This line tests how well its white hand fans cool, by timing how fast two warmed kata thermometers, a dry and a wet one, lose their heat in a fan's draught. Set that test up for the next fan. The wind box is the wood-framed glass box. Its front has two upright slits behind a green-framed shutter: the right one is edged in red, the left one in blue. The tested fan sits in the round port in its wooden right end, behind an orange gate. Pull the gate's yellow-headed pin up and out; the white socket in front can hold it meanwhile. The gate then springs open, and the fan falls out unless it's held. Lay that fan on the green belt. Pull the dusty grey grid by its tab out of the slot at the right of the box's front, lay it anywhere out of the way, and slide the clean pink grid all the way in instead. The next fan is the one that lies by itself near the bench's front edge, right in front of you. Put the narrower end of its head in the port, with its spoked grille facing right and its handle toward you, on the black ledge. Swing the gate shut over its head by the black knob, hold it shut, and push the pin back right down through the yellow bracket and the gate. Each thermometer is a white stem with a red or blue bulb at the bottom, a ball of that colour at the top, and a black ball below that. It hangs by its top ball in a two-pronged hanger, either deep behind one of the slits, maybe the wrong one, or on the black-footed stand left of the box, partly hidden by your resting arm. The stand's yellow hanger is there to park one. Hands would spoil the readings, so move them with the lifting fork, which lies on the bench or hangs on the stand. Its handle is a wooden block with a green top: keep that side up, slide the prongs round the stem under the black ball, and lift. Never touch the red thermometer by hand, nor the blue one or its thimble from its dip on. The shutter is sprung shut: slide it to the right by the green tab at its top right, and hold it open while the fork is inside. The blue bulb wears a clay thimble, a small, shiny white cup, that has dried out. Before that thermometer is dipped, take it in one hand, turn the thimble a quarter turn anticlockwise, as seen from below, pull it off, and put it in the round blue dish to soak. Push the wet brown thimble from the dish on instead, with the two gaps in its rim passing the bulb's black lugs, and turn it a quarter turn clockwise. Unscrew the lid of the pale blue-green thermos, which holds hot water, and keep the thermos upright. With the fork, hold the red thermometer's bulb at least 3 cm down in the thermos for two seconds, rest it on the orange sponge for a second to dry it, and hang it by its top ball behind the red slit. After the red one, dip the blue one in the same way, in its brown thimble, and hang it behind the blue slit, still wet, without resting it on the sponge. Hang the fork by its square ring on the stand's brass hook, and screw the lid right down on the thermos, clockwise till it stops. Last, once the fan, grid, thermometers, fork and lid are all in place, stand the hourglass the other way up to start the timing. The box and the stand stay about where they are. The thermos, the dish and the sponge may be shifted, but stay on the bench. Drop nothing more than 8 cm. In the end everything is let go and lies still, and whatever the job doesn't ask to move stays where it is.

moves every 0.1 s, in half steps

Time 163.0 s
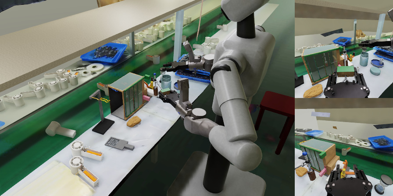C533 R521652561404521517516497599043e646635601 L521658506449502586586502551050e577628378

R433498375491514479500e356648397 L448540429495442491490
R436498385488508484500 L434542433491446489490
R437510428494506487500 L434534445491456491490
R435510456497502494500 L439526456493466491490
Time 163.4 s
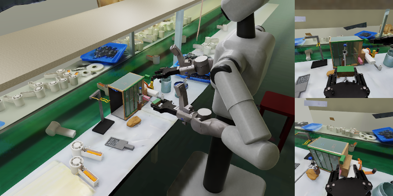C533 R508653542408533521522500598043e623655583 L509667494423511563563500578050e591633383

R441518491e466524451 L451516470495476493490
R445518507e483520462 L463508477497484496490
R473520519 L479502489498492498490
R497510524 L490496497
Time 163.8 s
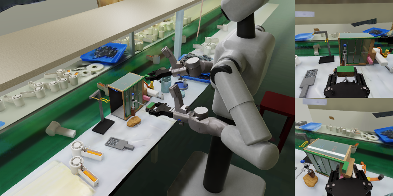C533 R500656543408534521522500597043e619657578 L503669490418515555555500583050e593636386

R514504532 L496494500
R522502537 L498496500
R525502541e542498517 L498496500
R525502543e542496515
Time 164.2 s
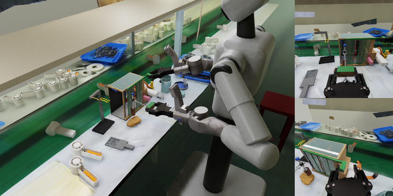C533 R503656548408534520521501598044e624656582 L503669490418515555555500583050e593636386

R516502530 L498498500
R506502517
R501502508
R501502506
R501502506
R501502508
R501502508
R501502506
R501502506
R501502506
R501502506
R501502506
R499502506
R499502506
R500502504
R500502504
R500502504
R500502504
R500502504
R500500504
